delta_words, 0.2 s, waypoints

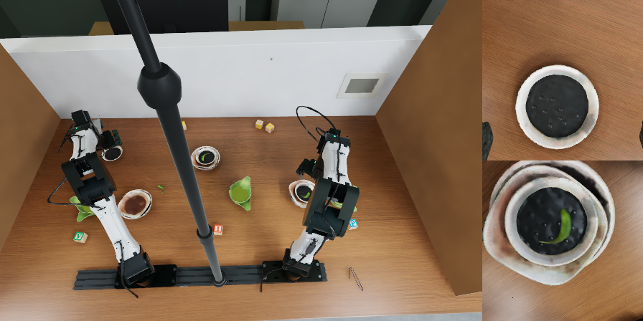R 287 851 466, 0 100 0, 80 0 -61, 100. L -562 909 680, -14 87 48, 91 -7 40, 99. Camera 995, 2 83 56, 100 -2 0

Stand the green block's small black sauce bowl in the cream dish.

R up 1 away 1 tipaway 0 open 1 L left 9 down 17 away 9 cw 1 tipleft 4 open 1
